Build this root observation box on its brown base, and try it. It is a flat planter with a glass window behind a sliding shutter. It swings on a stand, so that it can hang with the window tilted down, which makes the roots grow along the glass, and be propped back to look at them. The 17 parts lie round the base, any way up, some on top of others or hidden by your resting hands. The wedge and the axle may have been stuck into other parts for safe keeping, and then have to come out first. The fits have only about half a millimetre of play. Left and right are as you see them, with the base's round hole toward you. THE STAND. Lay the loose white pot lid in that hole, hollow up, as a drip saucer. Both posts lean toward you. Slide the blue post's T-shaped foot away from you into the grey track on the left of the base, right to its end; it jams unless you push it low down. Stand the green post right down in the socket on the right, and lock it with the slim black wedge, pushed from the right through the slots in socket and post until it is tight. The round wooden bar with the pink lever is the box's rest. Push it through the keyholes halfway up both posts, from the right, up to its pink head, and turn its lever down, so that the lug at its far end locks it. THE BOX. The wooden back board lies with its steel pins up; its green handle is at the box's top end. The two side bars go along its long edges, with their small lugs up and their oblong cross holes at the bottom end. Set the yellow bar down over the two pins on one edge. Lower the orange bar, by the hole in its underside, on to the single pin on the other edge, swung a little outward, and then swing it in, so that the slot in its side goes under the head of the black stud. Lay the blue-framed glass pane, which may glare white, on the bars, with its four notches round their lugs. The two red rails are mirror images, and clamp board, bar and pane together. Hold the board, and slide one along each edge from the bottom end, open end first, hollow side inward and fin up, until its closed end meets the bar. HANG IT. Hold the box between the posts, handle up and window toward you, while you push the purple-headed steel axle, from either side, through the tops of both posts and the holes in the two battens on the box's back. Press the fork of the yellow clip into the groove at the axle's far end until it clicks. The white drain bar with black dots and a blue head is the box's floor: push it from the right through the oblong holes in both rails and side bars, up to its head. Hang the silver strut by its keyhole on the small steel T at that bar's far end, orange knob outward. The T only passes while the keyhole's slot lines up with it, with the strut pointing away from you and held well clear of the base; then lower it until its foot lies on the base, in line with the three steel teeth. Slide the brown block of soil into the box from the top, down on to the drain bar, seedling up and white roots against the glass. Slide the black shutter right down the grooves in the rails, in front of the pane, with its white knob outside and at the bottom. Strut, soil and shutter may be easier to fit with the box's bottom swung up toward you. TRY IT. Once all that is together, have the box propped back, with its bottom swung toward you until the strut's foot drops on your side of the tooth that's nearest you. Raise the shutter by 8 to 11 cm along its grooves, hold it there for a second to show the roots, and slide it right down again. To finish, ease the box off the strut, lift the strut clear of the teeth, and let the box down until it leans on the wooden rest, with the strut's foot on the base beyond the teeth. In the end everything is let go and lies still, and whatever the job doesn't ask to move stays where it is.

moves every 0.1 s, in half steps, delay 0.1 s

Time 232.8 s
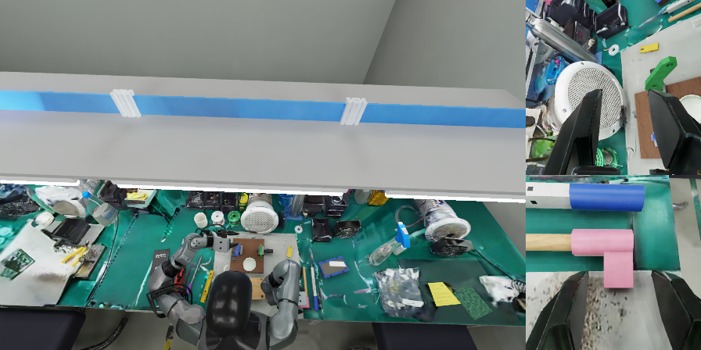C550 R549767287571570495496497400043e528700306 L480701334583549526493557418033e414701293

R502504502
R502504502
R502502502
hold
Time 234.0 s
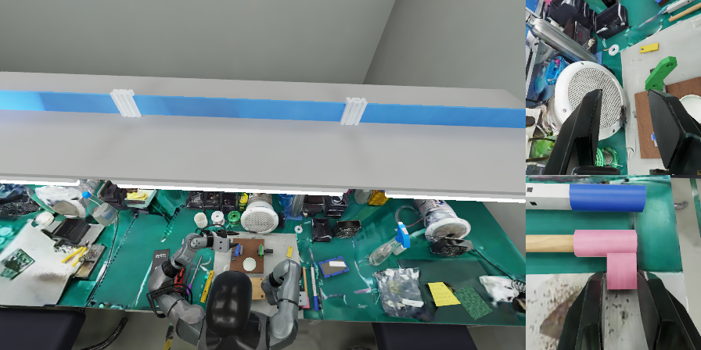C550 R550767287571570495496498400020e529699306 L480701334583549526493557418033e414701293

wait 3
R500482500
R500462500
R498446498
R499442492
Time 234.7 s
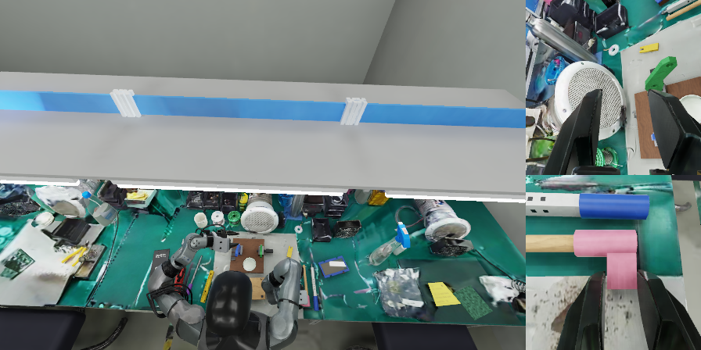C550 R550764289571570497497499400020e529696306 L480701334583549526493557418033e414701293

R468438499501518516490
R434436508507534534490
R411434518510542547490
R406436522510538551490
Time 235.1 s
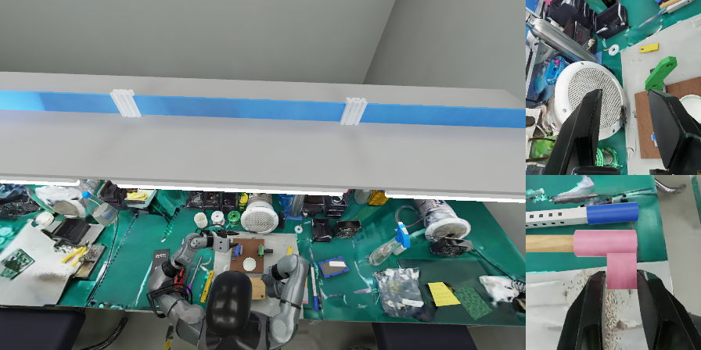C550 R544753291562578492484502401020e534683304 L480701334583549526493557418033e414701293

R408436532513534553490
R411436540517532555490
R418436549519530557490
R421436559521528558490
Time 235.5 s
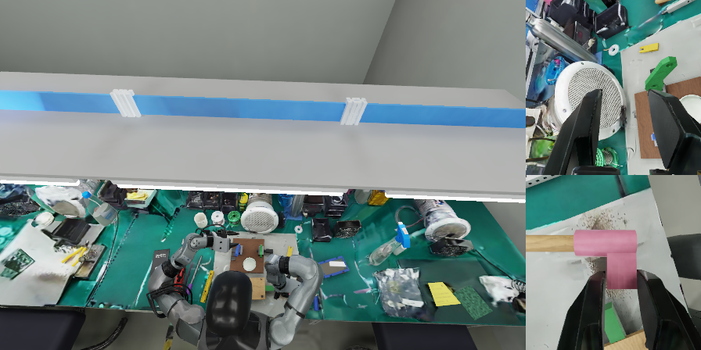C550 R530742295533594486460500408020e542672297 L480701334583549526493557418033e414701293

R426436567521524558490e536478455
R430436572523522560490e532482457
R436442574523520562490
R440446573522520564490
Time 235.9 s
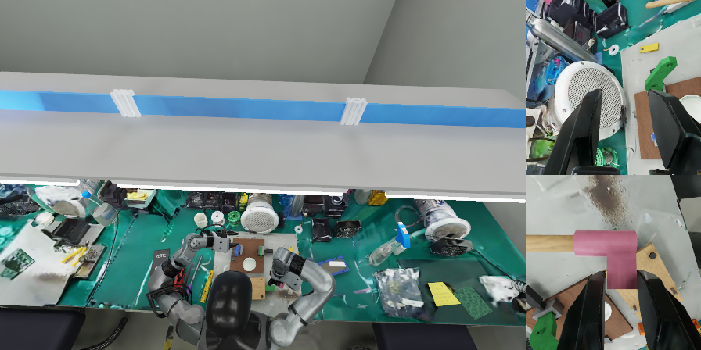C550 R519732304497600493446492416020e550669289 L480701334583549526493557418033e414701293

R446446573522516564490
R448446573522516564490
R456448568520516565490
R457448564518516567490
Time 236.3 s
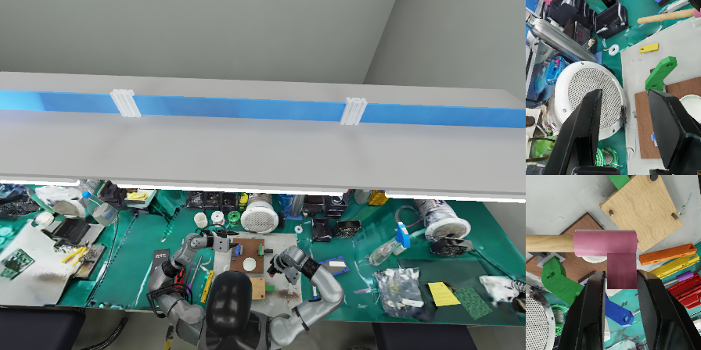C550 R512726313465594501441479422020e555671284 L480701334583549526493557418033e414701293

R461448560518516567490
R463446555518516567490
R466446549516516569490
R468442545512516571490
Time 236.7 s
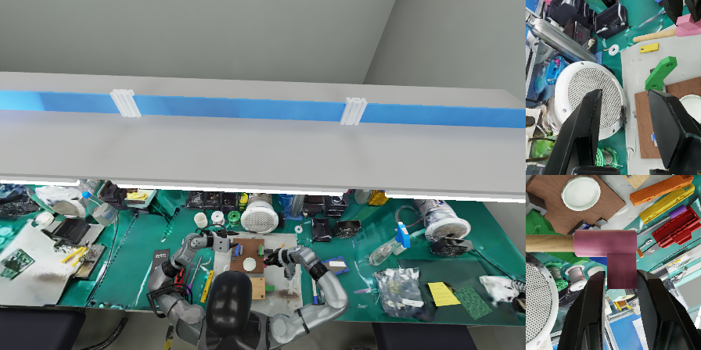C550 R507722321435575511443461428020e559675280 L480701334583549526493557418033e414701293

R471442541512518569490
R475444538510520567490
R479442534510520567490
R479442530508520570490
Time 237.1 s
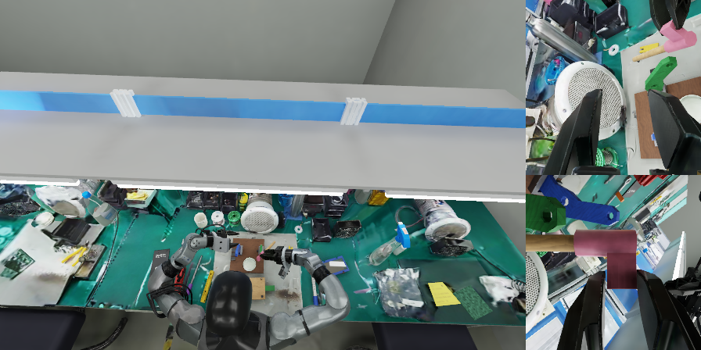C550 R503717327411540522456439434020e561680278 L480701334583549526493557418033e414701293

R480440526508522570490
R484440525506524568490e506540499
R488440523506524568490e506544499
R488432521508524568490
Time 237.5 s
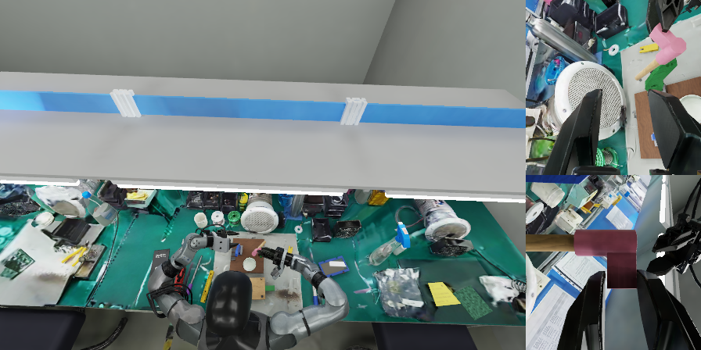C550 R500713329406505535474423441020e562686279 L480701334583549526493557418033e414701293

R490424519512526565490
R493430515508526566490
R495434510504528566490
R499436510504528564490
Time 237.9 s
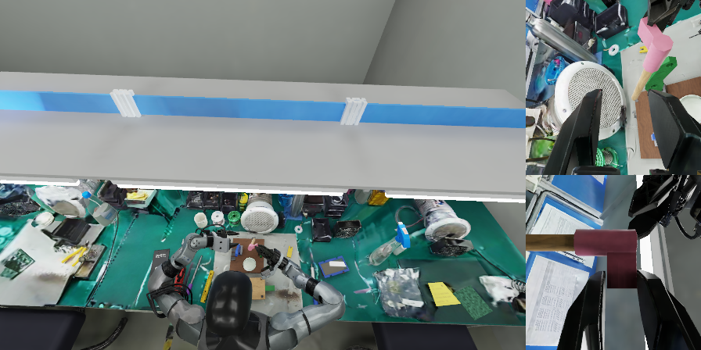C550 R497706331417471548497417444020e562696280 L480701334583549526493557418033e414701293

R503436506502528564490
R504436504503528562490
R506450503504522542490
R510464503508514519490e492526499
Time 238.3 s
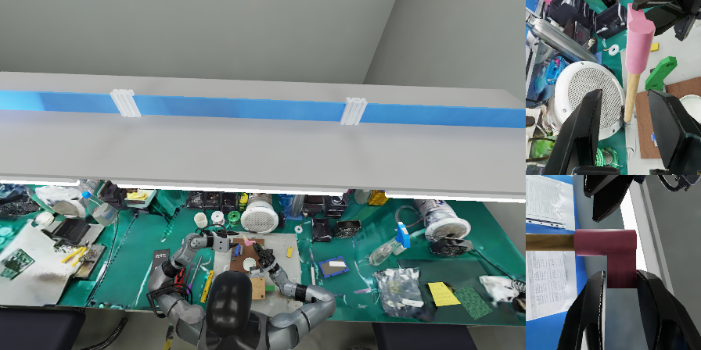C550 R495699331440447560519418446020e558706282 L480701334583549526493557418033e414701293

R510476503506506505490
R506478499508502503490
R504476500508500501490
R504480500508502501490
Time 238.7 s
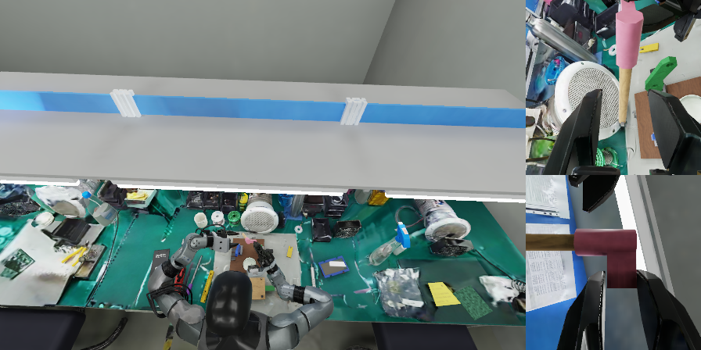C550 R496698332445445563520418446020e557709282 L480701334583549526493557418033e414701293

R504480498508502501490
R504480498508502503490
R504480498508500503490
R504480498508500503490
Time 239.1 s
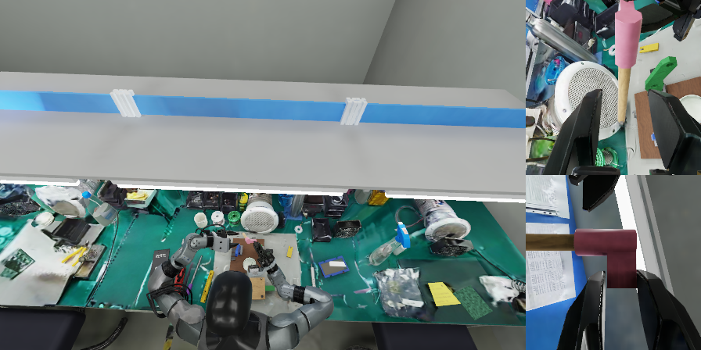C550 R496698332445445563520419446020e557709282 L480701334583549526493557418033e414701293

R504480498506500503490
R504480500506502501490
R504480500506502501490
R504482500506502501490
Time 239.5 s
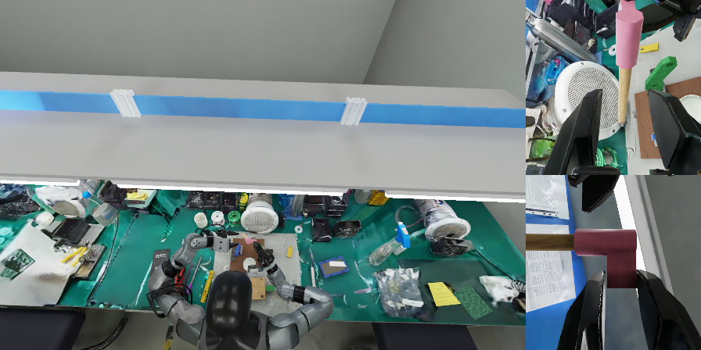C550 R496698332445445562520418446020e557709282 L480701334583549526493557418033e414701293

R504480498508502503490
R504480498508502503490
R504480498508502503490 L506508503
R504480498508500501490 L511514507498500500500
